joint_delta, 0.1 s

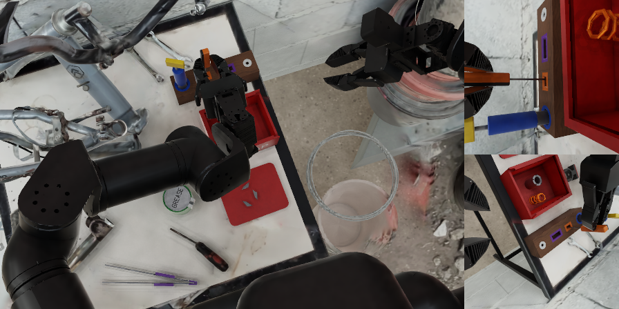R joints 96 -99 -86 -114 -57 32 34, 454 -264 172, 31 57 -77, 88 -48 0, 32. L joints 95 165 64 -95 -72 19 -73, 568 -34 144, 87 1 -50, 1 100 3, 18. Camera 160 53 1041, 22 -8 -97, -33 -94 0

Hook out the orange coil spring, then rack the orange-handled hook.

R500500500500500500500501 L506503504506495491497484
